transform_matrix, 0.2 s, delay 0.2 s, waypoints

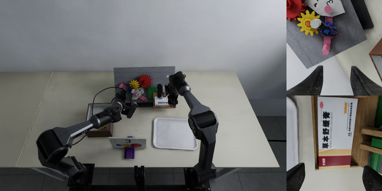R 420 -175 146, 19 0 -98, 98 4 19, 81. L 350 116 224, 76 4 -64, -59 46 -67, 39. Camera -168 -41 1030, 56 3 -83, 4 -100 -1
right matrix: -0.037 0.981 0.189 0.420 0.999 0.039 -0.004 -0.175 -0.012 0.189 -0.982 0.146; gripper: 0.081
left matrix: -0.270 -0.587 0.763 0.350 -0.886 0.461 0.042 0.116 -0.377 -0.665 -0.645 0.224; gripper: 0.039

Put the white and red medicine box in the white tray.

right matrix: -0.046 0.980 0.194 0.425 0.999 0.047 0.001 -0.175 -0.009 0.194 -0.981 0.125; gripper: 0.082
left matrix: -0.264 -0.583 0.768 0.350 -0.882 0.469 0.053 0.117 -0.391 -0.663 -0.638 0.224
